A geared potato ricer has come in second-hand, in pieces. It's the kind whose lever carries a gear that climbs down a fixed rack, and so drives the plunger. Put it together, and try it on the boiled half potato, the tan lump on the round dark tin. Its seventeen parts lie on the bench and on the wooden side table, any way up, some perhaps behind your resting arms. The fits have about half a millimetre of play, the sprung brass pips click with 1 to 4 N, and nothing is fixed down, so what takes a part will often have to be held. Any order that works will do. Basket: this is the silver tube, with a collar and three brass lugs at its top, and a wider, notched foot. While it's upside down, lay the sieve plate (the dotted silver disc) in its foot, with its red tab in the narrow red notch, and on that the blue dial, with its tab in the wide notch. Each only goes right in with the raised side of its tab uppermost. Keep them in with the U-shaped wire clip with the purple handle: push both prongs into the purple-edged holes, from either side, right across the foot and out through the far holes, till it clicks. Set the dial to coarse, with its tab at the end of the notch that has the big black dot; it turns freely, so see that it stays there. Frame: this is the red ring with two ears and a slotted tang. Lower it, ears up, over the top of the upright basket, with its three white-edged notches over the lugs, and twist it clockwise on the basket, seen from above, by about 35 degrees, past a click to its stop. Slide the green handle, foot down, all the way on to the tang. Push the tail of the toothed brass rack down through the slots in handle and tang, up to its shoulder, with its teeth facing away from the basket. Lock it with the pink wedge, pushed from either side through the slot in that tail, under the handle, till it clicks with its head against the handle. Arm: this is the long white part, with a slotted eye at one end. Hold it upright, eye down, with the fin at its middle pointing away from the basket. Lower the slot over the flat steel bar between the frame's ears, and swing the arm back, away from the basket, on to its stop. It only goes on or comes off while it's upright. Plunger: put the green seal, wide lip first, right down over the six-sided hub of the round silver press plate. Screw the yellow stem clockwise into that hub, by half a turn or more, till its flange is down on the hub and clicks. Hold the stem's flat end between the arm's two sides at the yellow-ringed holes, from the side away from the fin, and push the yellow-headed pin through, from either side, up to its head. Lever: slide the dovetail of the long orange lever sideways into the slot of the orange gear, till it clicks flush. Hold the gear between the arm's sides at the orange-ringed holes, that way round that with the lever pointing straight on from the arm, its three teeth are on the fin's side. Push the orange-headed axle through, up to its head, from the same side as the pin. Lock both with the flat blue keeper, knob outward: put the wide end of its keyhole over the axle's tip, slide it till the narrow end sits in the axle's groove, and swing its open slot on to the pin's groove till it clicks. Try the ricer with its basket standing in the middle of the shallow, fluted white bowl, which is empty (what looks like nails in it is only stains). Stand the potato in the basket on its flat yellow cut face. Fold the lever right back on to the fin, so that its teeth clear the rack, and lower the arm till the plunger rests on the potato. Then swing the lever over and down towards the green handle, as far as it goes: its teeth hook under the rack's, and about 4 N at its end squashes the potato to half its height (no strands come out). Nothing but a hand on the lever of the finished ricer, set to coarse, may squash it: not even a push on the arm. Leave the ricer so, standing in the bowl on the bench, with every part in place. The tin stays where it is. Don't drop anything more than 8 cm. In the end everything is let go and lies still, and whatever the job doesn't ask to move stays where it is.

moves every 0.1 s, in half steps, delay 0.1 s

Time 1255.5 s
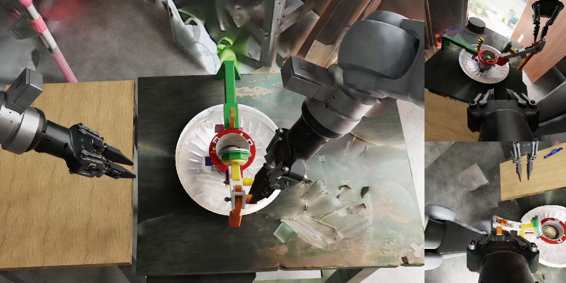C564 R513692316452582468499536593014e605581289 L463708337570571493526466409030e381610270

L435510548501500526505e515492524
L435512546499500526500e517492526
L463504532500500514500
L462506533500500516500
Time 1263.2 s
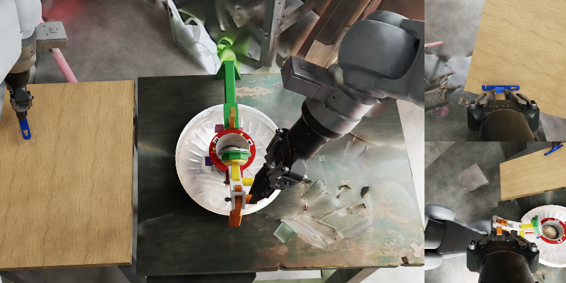C564 R514692316452582468499536593014e605581289 L402731376478597489538498408022e422610308

L551448472494490468490
L559458471496490466490
L545474475497492476490
L547474474495494478490
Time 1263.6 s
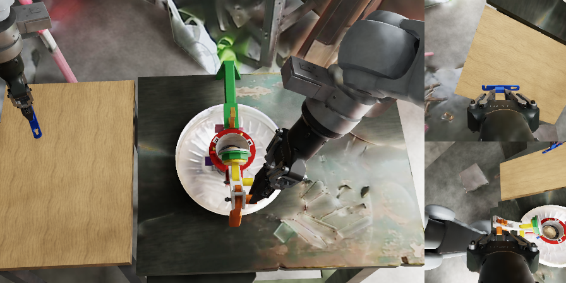C564 R514692316452582468499536593014e605581289 L411723370499599485544487411022e415604304

L559470469495492474490
L551470474495492476490
L553472472495492476490
L561472469495492474490
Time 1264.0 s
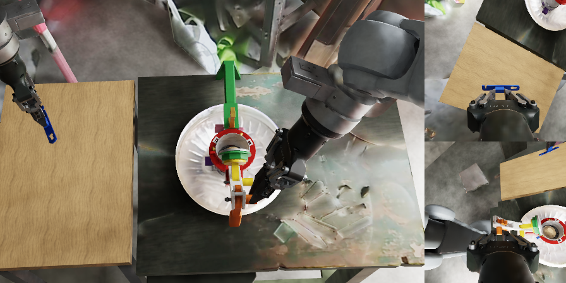C564 R514692316452582468499536593014e605581289 L421718364517597482546476414022e410601300

L559470467493492475490e482480482
L560472465493492477490e486482484
L558472465493494477490
L560474463493494477490
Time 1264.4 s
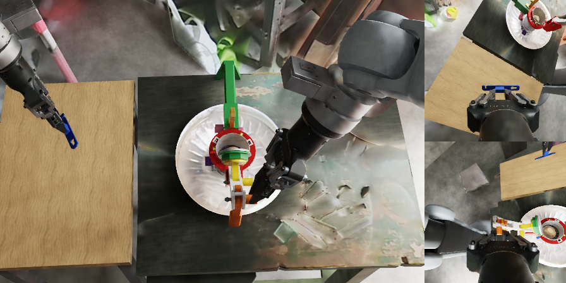C564 R514692316452582468499536593014e605581289 L433713357535592479546464419022e405599296

L562474463493492477490
L566474464493492475490
L564476462493494475490
L564476462493494475490e484494482
